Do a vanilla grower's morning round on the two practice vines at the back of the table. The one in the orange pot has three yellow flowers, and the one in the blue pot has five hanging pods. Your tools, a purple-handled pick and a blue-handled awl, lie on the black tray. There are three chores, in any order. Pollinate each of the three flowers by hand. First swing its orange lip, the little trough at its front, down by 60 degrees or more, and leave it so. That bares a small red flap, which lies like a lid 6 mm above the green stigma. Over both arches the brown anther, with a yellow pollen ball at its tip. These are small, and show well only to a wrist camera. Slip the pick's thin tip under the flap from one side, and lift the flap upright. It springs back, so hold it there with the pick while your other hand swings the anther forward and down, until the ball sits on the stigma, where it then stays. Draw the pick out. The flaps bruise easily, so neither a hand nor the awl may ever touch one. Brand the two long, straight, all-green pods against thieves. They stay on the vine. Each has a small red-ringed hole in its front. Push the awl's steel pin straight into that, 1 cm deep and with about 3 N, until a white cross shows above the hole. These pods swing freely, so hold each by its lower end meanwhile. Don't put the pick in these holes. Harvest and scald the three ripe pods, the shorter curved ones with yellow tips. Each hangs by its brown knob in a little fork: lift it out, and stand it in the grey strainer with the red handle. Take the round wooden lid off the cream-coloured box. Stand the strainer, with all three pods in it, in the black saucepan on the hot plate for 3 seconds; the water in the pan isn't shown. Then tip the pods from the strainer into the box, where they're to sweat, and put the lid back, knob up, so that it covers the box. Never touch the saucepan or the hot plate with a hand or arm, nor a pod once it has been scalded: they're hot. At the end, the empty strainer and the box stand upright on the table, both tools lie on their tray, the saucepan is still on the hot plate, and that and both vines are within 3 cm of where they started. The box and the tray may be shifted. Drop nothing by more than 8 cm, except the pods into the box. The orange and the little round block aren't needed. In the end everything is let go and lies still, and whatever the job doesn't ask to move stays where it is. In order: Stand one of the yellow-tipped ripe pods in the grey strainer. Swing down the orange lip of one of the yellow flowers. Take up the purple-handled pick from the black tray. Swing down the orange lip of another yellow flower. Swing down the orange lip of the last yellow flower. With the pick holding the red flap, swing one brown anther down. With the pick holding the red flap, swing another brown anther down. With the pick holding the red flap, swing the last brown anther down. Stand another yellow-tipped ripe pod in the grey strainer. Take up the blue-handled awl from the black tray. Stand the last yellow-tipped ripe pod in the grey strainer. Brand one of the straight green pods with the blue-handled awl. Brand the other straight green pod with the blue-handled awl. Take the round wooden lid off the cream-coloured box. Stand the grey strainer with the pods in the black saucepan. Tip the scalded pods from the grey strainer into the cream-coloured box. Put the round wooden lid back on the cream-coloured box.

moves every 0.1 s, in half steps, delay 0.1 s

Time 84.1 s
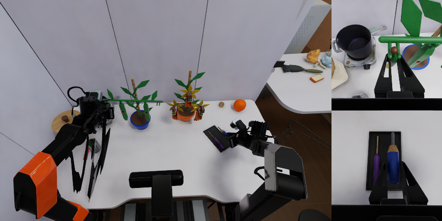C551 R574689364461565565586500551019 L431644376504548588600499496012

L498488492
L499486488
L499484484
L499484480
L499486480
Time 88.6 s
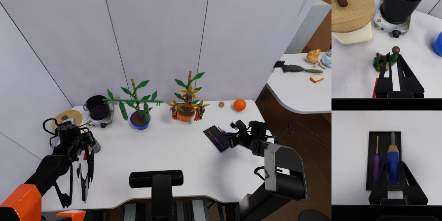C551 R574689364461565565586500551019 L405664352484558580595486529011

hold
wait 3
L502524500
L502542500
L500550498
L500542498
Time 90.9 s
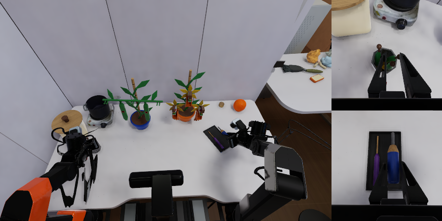C551 R574689364461565565586500551019 L404679352485558580595486529025

hold
hold
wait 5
R473472483497504510490 L506462492
R444442465495510520490 L511424487502504500500
R432430460499508520490 L526422493510512499500
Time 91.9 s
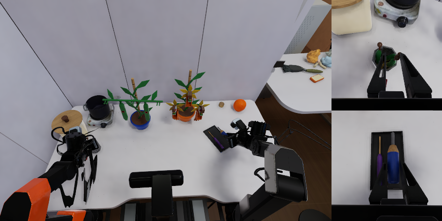C551 R570686361459565565588510546019 L405674351485560579595486529025

R438432463503506514490 L540448500514516499500
R446442465501506514490 L546482498510520501500
R440450469499504514490 L550492499512522501500
R435454473499506514490 L554496499512524499500
R435458475499504514490 L554500499510524499500
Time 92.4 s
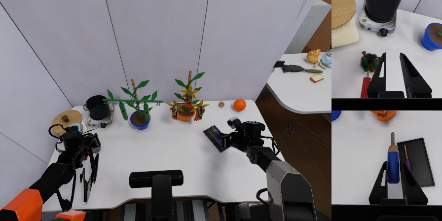C551 R558674355456560567590522539019 L414666351496550587598483514025

R431464476499502516490 L552500501512524501500
R427468478499504516490 L554500501514524501500
R429474480499504514490 L552502501512522499500
R425478482499502514490 L552504503510522499500
R421482484499504516490 L552506507512524501500
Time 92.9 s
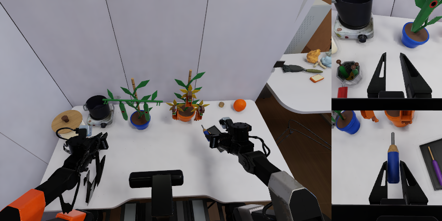C551 R543667351453556568588536531019 L427664352514539591598482493025

R419484486499504516490 L550508509510524501500
R417488486497502516490 L548512511510522501500
R417490486497502516490 L547510513510522501500
R417492488497502514490 L547512513510524501500
R415496487495504514490 L547512517510524501506
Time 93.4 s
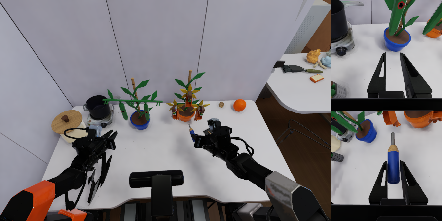C551 R525663348451550571584549524019 L438664355532529590595485472025

R414496489495504516490 L547514521512522501506
R414496489495502514490 L545516520510522501500
R416498490495504514490 L545518522510522501500
R414498489495504514490 L545516524510522501500
R415500487495504514490 L545518524510522501500
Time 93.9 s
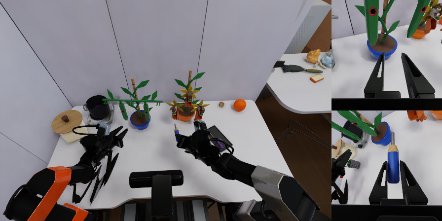C551 R505659346448544573576563515019 L451666361551517584586489451030

R415500487495506514490 L543518524510522501507
R415500487495506514490 L545516526512524501507
R414500489495504514490 L545512526512522501500
R414500491493504514490 L542510530512522499500
R416500492493506514490 L545508528514524499500
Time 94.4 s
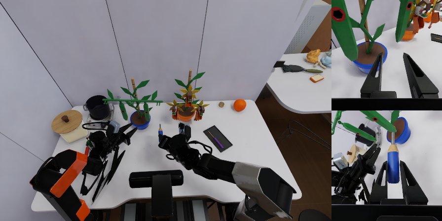C551 R489657344447539575568573509019 L460669366565510575576495435036

R420504492495506512490 L541510528512522501500
R430508506495506514490 L525508519508512500500
R443510519495506514490 L508502508
R459510522495506510490
R479510527496506506490
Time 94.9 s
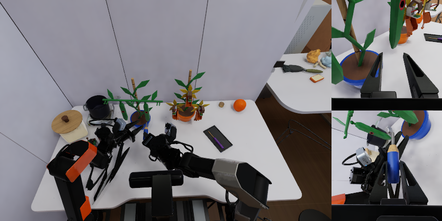C551 R474655345447535577557582502019 L466670370573505568568499427036

R492510530498506506490
R498510530498504504490
R499508524498502504490
R499506520
R499504520500504504490
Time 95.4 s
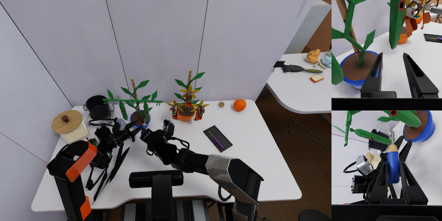C551 R472655351447534578553585499019 L466670370573505568568499427036

R499504520
R499506518498502502490
R499506516
R499506510
R500506504
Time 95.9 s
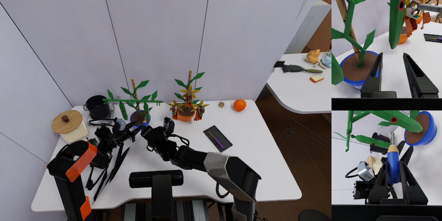C551 R472655354447533579551586498019 L466670370573505568568499427036

R498506502
R498506502
R500506502
R500504500
hold
hold
